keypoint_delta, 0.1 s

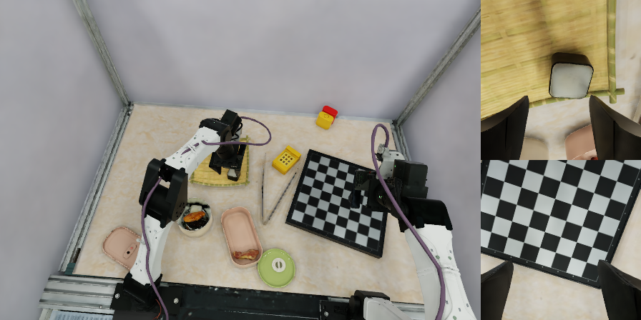R 379 740 340, 4 77 64, 100 1 -6, 86. L -20 888 507, 21 97 15, 96 -17 -23, 63. Camera 943, 2 85 53, 100 -2 0

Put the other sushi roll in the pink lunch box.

R500500500 L510523506499498514507497509
